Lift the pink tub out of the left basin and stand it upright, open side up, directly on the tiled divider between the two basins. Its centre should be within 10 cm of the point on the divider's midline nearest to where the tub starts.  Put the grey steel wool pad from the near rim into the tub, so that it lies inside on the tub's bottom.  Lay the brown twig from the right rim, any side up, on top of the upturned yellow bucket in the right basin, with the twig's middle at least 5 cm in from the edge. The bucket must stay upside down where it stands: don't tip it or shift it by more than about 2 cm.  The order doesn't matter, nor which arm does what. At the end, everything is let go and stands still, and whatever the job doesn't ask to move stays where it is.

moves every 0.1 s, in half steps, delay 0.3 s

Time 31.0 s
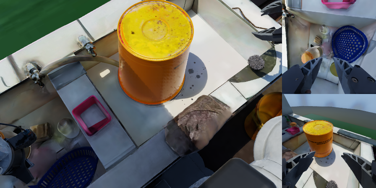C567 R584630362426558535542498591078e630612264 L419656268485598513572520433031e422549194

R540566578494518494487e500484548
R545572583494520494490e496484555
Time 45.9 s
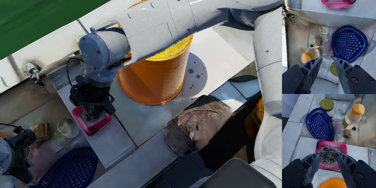C567 R459663301470590469430500571039e551574330 L419656268485598513572520433031e422549194

hold
hold
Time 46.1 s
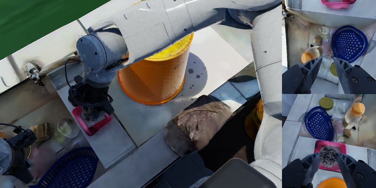C567 R459663302470590470430500571039e550573330 L419656268485598513572520433031e422549194

R501514498499502502490
R500530496
R504540493e483498497
R502538497e476490493
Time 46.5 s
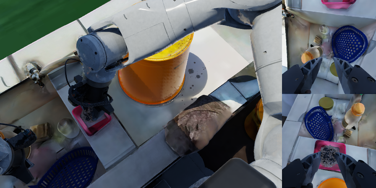C567 R459664302469590470430499571039e550573330 L419656268485598513572520433031e422549194

R502534504
R502534504
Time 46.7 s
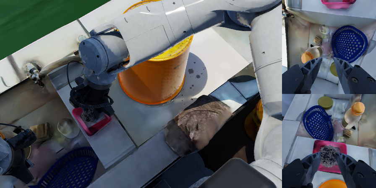C567 R459668301468590469430500572039e549574330 L419656268485598513572520433031e422549194

R503536499
R503536499e474492492
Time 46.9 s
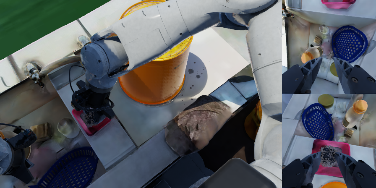C567 R459671302468590470430500572039e547574329 L419656268485598513572520433031e422549194

R501522498e477484492
R503506506
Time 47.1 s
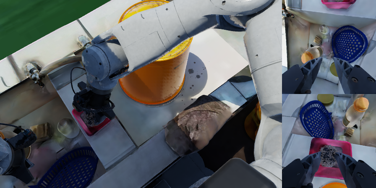C567 R459673302468590470430500572039e546574329 L419656268485598513572520433031e422549194

R500500504
hold
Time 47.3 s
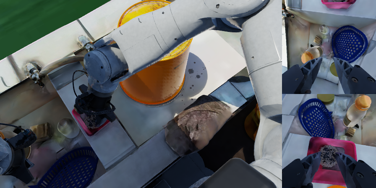C567 R459677301469590469430500572039e544574329 L419656268485598513572520433031e422549194

hold
hold
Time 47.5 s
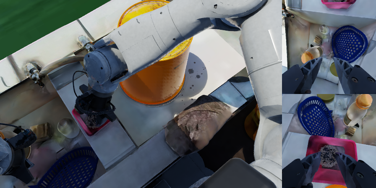C567 R459677301469590470430500572039e543573328 L419656268485598513572520433031e422549194

R500500500500502500523
R500500500500502500523
R503500499501500498519
hold
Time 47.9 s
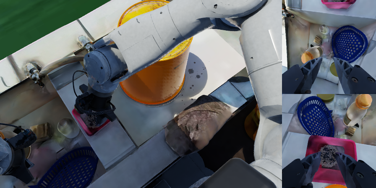C567 R459677302468590470431500572041e543573328 L419656268485598513572520433031e422549194

hold
hold
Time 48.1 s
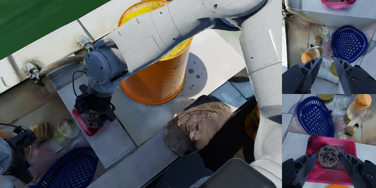C567 R459677302468590470431500572059e543573328 L419656268485598513572520433031e422549194

hold
R503482502
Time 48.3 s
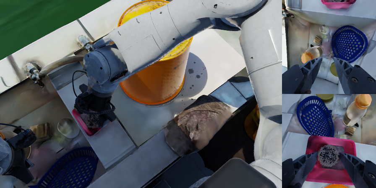C567 R459677302469590470431500572060e543572328 L419656268485598513572520433031e422549194

R504466505
R507438511
R513420514e530444492
R511414520501502503513e535444490
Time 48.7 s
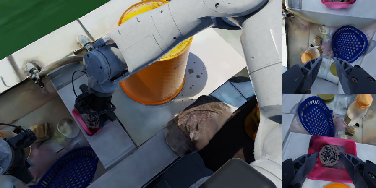C567 R460675301470590470430500572060e544571328 L419656268485598513572520433031e422549194

R514418524501500503513
R514436520500500500513
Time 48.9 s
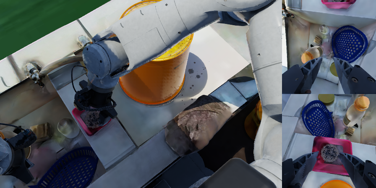C567 R462666302470590469431501572060e548566327 L419656268485598513572520433031e422549194

R509452517502502501507
R503474506
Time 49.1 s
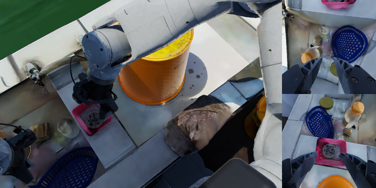C567 R463660304469590470431501572069e550562327 L419656268485598513572520433031e422549194

R501490503
hold
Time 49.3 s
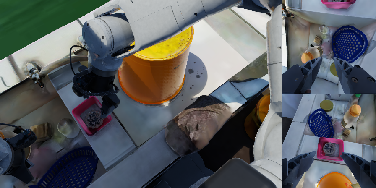C567 R465653306470590470431501572078e553559326 L419656268485598513572520433031e422549194

hold
hold
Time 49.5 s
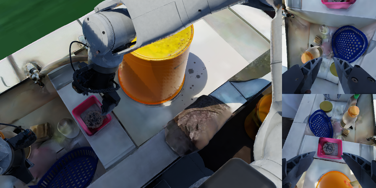C567 R465652306469590470431500572078e554558326 L419656268485598513572520433031e422549194

hold
hold
